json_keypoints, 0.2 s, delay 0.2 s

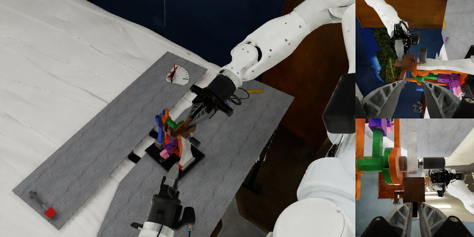R 381 -8 372, 16 95 -26, -99 17 1, 10. L 345 120 318, 34 -94 6, -1 -7 -100, 28. Camera 108 450 1038, 36 -52 -78, -82 -57 0
{"right": {"points": [361.7, -122.1, 403.2, 395.6, -10.3, 372.0, 366.2, -5.4, 372.2]}, "left": {"points": [303.2, 232.6, 310.8, 344.3, 118.5, 294.7, 344.7, 121.9, 342.2]}}

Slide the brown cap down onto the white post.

{"right": {"points": [361.9, -122.2, 392.2, 390.6, -9.7, 360.5, 370.9, -6.4, 360.6]}, "left": {"points": [303.2, 232.5, 310.8, 344.2, 118.4, 294.3, 344.7, 121.8, 342.6]}}
